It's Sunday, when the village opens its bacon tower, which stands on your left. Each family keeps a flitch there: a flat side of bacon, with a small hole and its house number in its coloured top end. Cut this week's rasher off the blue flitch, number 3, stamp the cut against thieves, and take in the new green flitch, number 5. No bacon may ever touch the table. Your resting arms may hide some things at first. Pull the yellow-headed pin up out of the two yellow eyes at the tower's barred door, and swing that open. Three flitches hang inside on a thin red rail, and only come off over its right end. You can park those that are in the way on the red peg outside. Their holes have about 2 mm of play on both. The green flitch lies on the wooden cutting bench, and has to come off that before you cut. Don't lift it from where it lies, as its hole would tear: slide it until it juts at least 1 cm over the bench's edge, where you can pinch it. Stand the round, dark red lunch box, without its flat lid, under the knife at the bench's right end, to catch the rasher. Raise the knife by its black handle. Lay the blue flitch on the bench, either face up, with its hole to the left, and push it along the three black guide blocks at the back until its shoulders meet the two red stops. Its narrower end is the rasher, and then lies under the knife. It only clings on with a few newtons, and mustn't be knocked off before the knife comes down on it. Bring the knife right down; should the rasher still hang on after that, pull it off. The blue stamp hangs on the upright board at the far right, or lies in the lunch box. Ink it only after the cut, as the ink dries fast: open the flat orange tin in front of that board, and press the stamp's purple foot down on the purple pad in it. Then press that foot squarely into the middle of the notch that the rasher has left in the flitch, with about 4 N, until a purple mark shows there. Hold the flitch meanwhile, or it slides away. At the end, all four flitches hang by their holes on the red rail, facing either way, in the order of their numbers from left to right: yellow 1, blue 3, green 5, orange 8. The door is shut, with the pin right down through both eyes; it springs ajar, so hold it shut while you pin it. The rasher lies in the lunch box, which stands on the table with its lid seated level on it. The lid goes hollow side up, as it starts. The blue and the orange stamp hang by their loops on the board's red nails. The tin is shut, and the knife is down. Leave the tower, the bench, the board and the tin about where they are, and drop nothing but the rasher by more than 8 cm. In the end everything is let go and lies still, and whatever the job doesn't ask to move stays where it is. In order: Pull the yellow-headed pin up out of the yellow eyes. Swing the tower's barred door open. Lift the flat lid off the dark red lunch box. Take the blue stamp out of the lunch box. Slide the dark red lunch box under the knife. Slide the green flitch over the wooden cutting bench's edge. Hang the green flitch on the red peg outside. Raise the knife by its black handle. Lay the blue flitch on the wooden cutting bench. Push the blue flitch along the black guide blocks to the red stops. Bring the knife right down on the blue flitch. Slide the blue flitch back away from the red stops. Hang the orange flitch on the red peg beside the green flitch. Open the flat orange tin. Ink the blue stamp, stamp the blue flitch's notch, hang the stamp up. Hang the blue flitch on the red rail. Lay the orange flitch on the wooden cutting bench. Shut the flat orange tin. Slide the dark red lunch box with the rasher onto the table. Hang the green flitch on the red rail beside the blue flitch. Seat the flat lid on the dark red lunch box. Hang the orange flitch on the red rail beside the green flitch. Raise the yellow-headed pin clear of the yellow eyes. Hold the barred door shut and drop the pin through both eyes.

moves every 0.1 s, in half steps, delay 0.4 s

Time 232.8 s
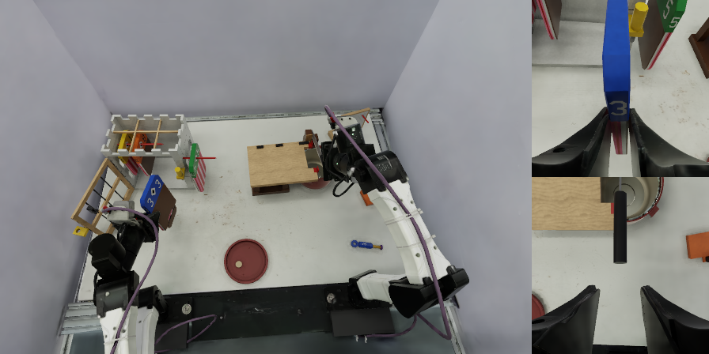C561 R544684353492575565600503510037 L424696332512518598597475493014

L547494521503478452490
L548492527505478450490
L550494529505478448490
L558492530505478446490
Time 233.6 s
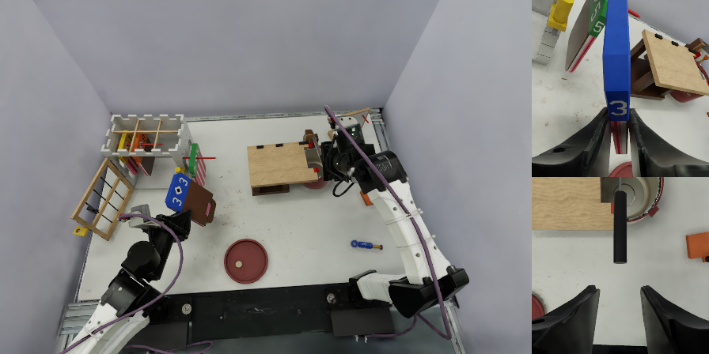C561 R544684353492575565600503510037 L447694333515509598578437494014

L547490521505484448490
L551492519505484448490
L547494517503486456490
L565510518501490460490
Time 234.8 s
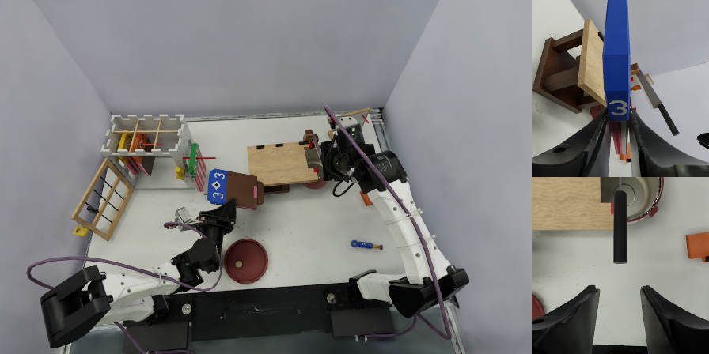C561 R544684353492575565600503510037 L477695342503500600530405499014

L561520522498494476490
L561526522497494480490
L563530524497494480490
L584540531497494480490
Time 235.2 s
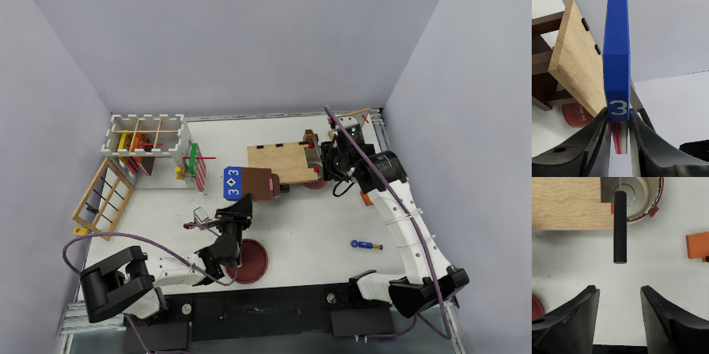C561 R544684353492575565600503510037 L490696346499499600515401499014

L573548523495498490490
L569550524494502494490
L564546526496502496490
L570548533496502496490
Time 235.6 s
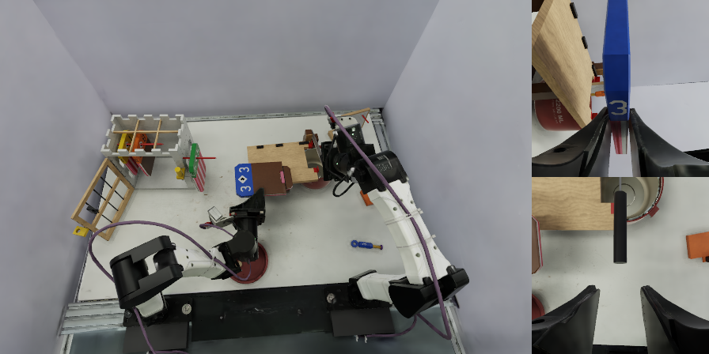C561 R544684353492575565600503510037 L499697350495498600502400498014

L555550524
L539552525496504506490
L529548524496504506490
L528548528496504506490
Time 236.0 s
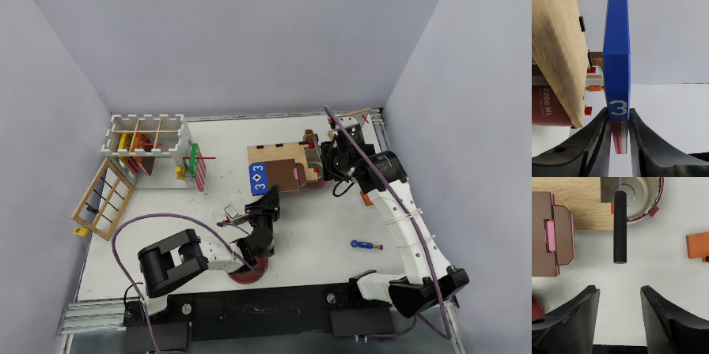C561 R544684353492575565600503510037 L508700354495497600495400497014

L526552528495504508490
L522548525495504510490
L519544523495504510490
L517542521495504510490
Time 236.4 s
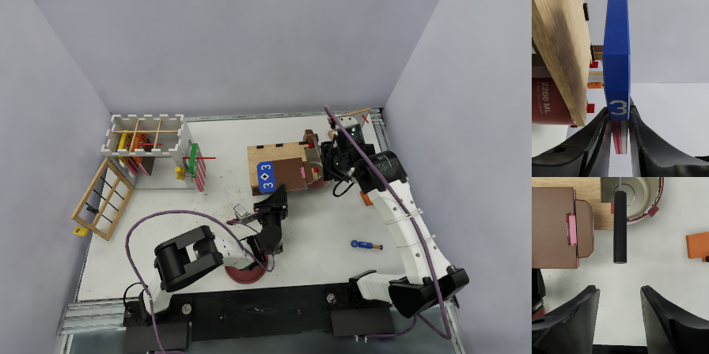C561 R544684353492575565600503510037 L513704357495497600494400497014

L517542521493504510490
L515544523493502512490
L515546523493502512490
L513546517493504512490
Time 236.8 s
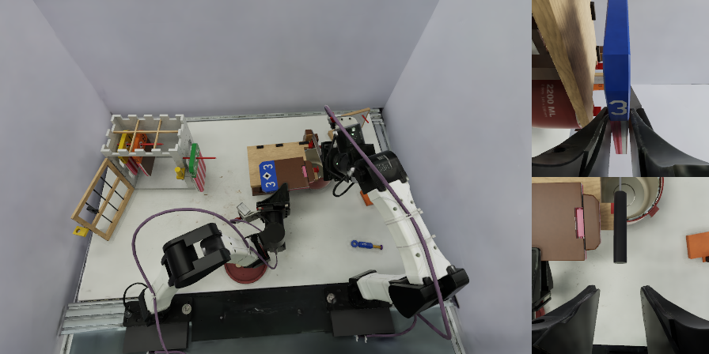C561 R544684353492575565600503510037 L514706359494497600493400497014

L513546513493504514490
L511540511493504512490
L511538509493504512490
L511536509493504512490
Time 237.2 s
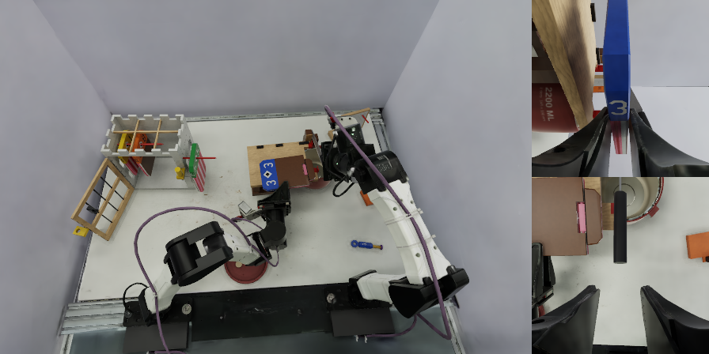C561 R544684353492575565600503510037 L514707361493497600493400496014

L511536509493504512490
L511534509493504512490
L508530506493504510490
L504518504496502506490
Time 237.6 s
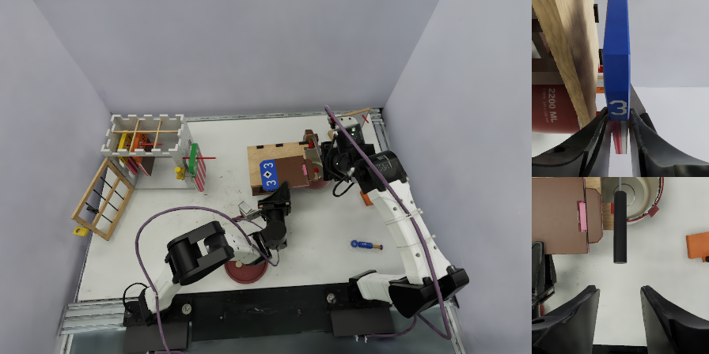C561 R544684353492575565600503510037 L514708361493497600493400497014

L502506500
hold
hold
L498496500
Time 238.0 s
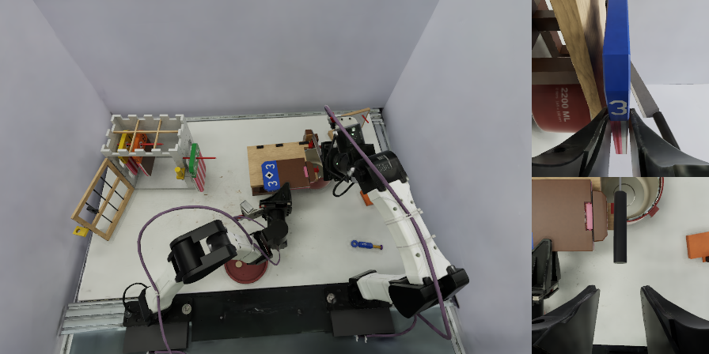C561 R544684353492575565600503510037 L516712362495500600499400500014

L498496500
L498496498
L498496500
L498496500
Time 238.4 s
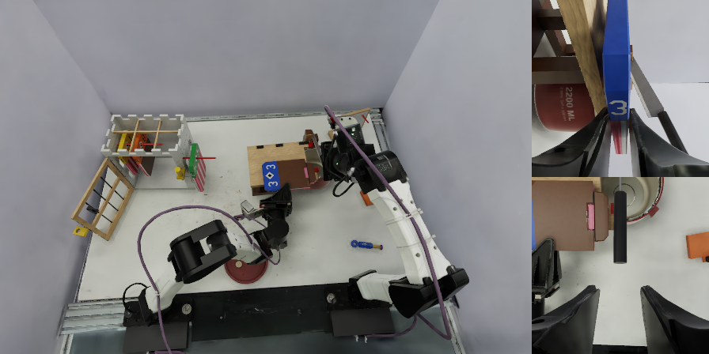C561 R544684353492575565600503510037 L516713362495500600499400500014

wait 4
L500496500502500496490
L498502498
L498508498
L498518498
L498524500
L498520500500500504521
L498512498500500502521
L498506498500500502519
L498512498
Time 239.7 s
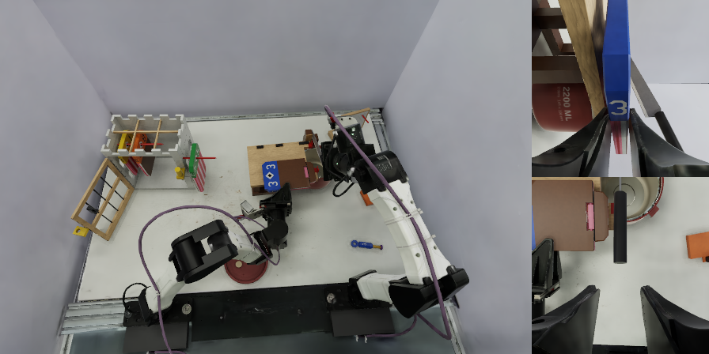C561 R544684353492575565600503510037 L516714362495499600497400499014

L498518500497500508500
L498518500495500510500
L498520500495500510500
L493518490495496508500
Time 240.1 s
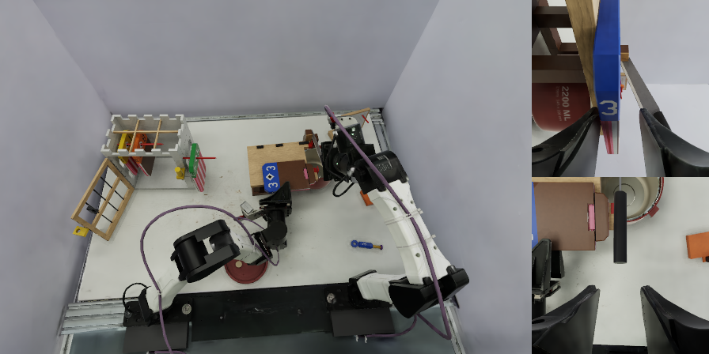C561 R544684353492575565600503510037 L516713362495498600494400497034

L487514479498492506500
L485512455498492504500
L480510433498494504500
L467502416498498502500
L451484413502500496500
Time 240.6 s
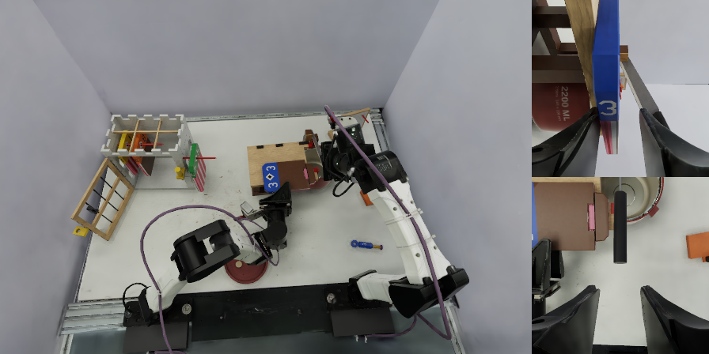C561 R544684353492575565600503510037 L515713362494498600494400498034

L448464435505498490500
L437454446505496488500
L437460454503496490500
L433472456502496494500
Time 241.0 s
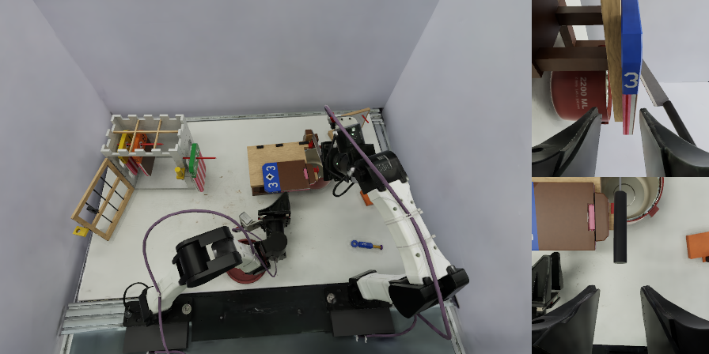C561 R544684353492575565600503510037 L513718352494500600499400500034

L442474460502496494500
L452480465
L467484476
L471486478500500500500
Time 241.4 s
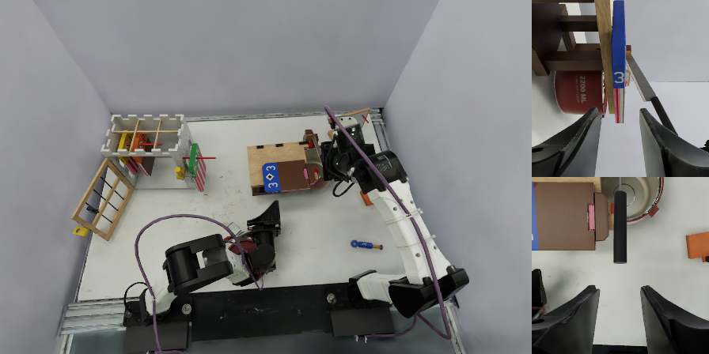C561 R544684353492575565600503510037 L504714345493499600495400499034

L475488480
L473494476498502504500
L477494477500502504500
L477496479498502506500
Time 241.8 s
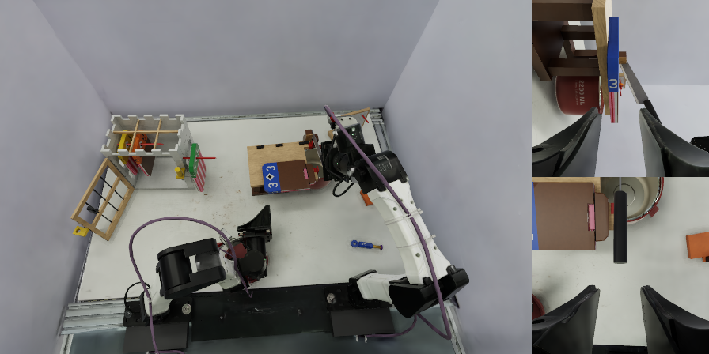C561 R544684353492575565600503510037 L499712341492498600493400498034

L477500481498502506500
L477500481498502506500
L483500483
L487502487
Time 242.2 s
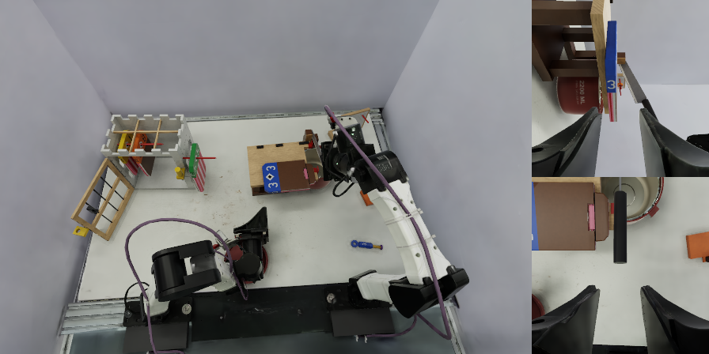C561 R544684353492575565600503510037 L496712339493499600495400498034

L491502489
L491500491
L491500491
L491500491
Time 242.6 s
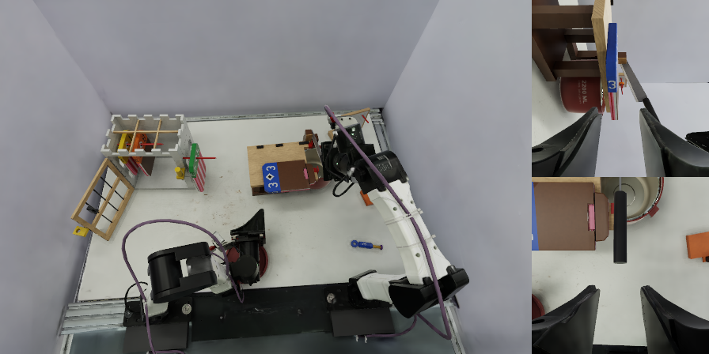C561 R544684353492575565600503510037 L495712338494499600496400499034

L492500494
L496502496
L498504498
L498504500
hold
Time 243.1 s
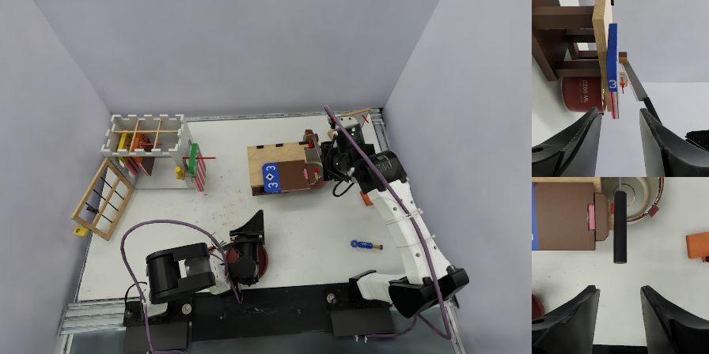C561 R544684353492575565600503510037 L494712337494499600497400499034

hold
hold
hold
R488506497498508502500
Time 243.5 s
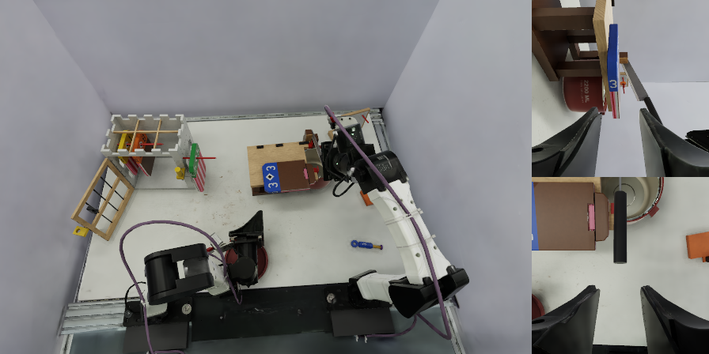C561 R544684353492575565600503510037 L494712336494500600498400499034

R476514494494518504500
R450524497494516504500
R434530502496512504500
R426530505498508504500
R443520508502508504500
R447532511502508506521
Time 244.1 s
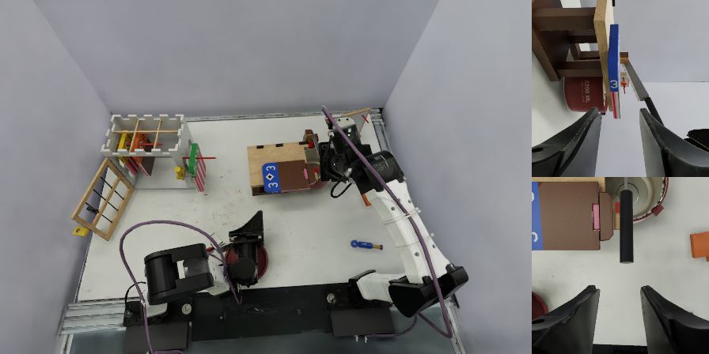C561 R540685353492577564600504508037 L494712336494500600498400499034

R449544511502510506521
R441558508500508504515
R451550509500506504500
R455554511502506502528
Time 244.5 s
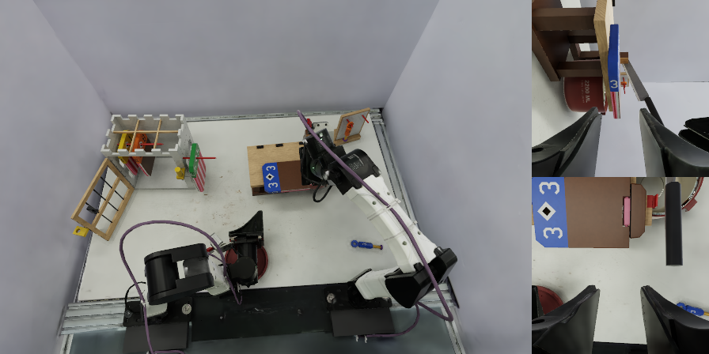C561 R528690352490578561599506509043 L494712336494500600498400499034

R459558511502506504528
R453568509502504502519
R463554510
R471558512502502500500
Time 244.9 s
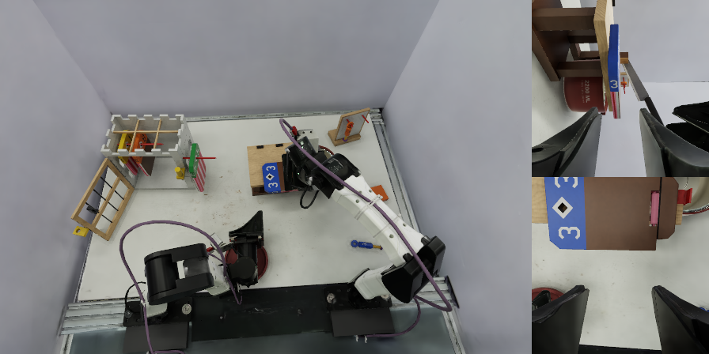C561 R520699351489580559599507510066 L494712336494500600498400499034

R479564515500502498500
R485558515
R495556520496500494500
R502546524497500492500
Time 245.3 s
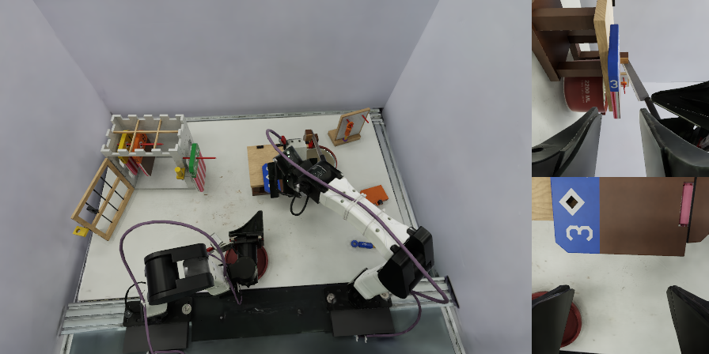C561 R514708350488581557599507512086 L494712336494500600498400499034

R505528540
R505520552
R504506566
R497490574
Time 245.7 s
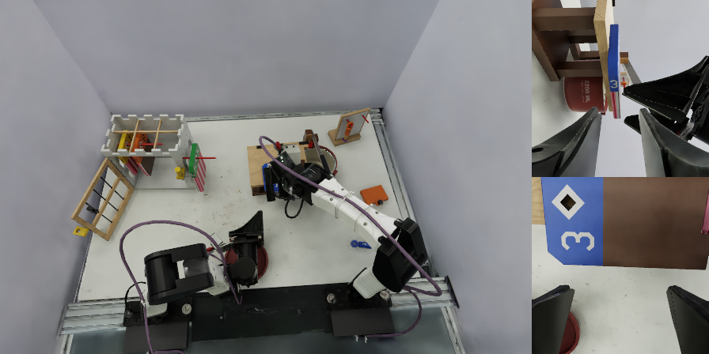C561 R512717352489583554599505512086 L494712336494500600498400499034

R494480560506500504500
R497484554506500504500
R497486550
R497488552
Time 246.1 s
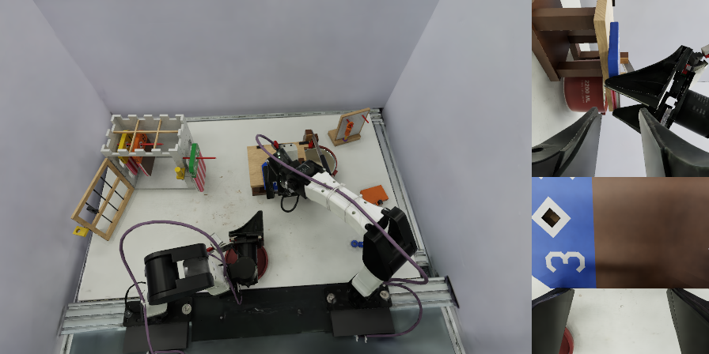C561 R513722358492585552599502512086 L494712336494500600498400499034

R497490550
R499490542
R500488538
R500492538506502502500
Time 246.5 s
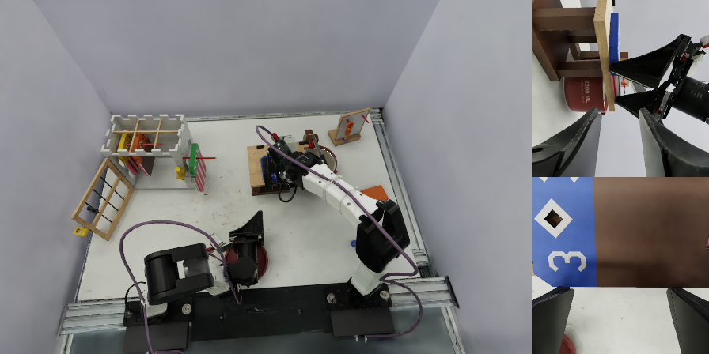C561 R512721364492585552599503512086 L494712336494500600498400499034

R500492534506502502500
R502492532504504502500
R502494534504504502500
R504494532
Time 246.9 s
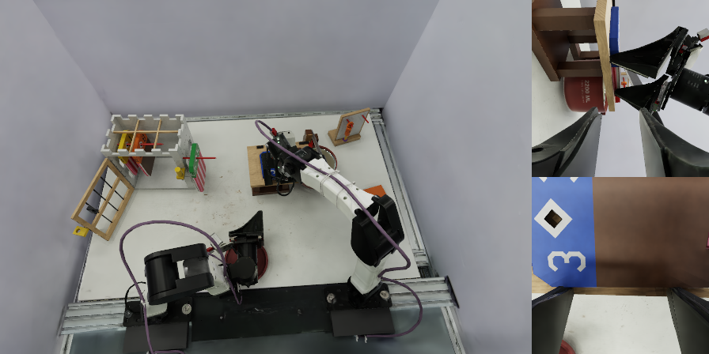C561 R511721368491585552599503512086 L494712336494500600498400499034

R504494524
R507494520
R505494518
R505494518
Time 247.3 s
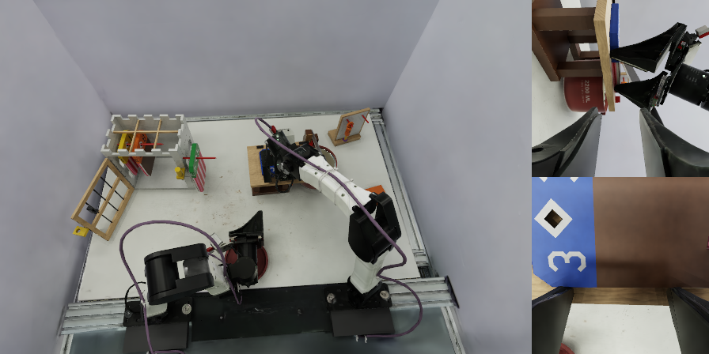C561 R511721370491584553599503511086 L494712336494500600498400499034

R505494518
R505494518
R505494514
R501494508
R500494504
R498494502
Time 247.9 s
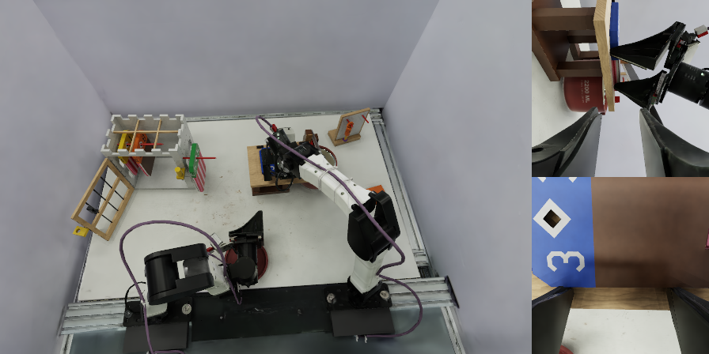C561 R511721371491584553599504510086 L494712336494500600497400499034

R498496502
R498496502
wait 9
R496496494502502498500
R495496488500506498500
R481496481500506498500
R467494476500506498500
R460498473498518500500
R461508475494528498500
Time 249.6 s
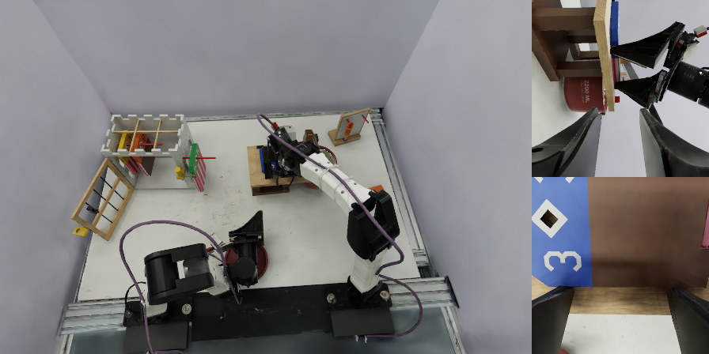C561 R512721372492584554599503510086 L494712336494500600497400499034

R479520481490542495500
R497528482488552493500
R511528481489558491500
R517524481491562491500
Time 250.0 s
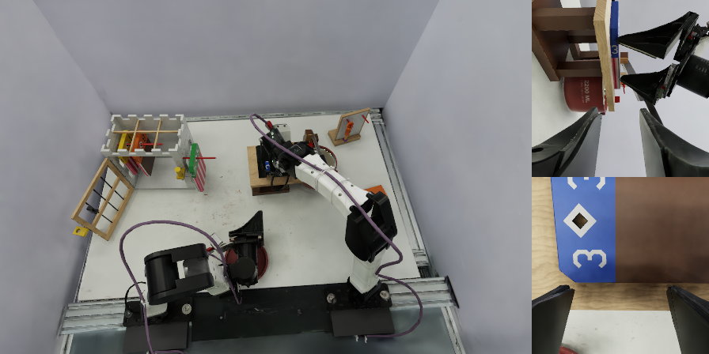C561 R504717373492580559600505507086 L494712336494500600497400499034

R517520479491562489500
R519522477491562489500
R519522479491556487487
R521522481489552487487
